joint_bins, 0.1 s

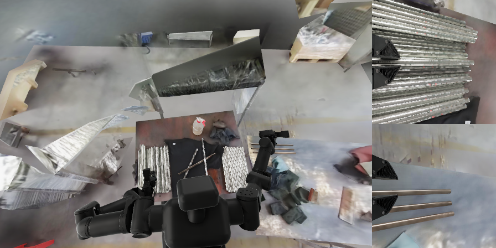R joints -28 -29 -19 -56 -68 15 -69, 437 -699 81, 3 -62 -79, -99 9 -11, 26. L joints 18 78 -48 -131 72 -7 51, 262 288 39, 61 4 -79, 6 -100 0, 14. Camera 61 35 1336, 42 -2 -91, -6 -100 0

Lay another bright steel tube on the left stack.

128 128 128 128 128 128 128 64 133 127 134 128 128 130 128 0
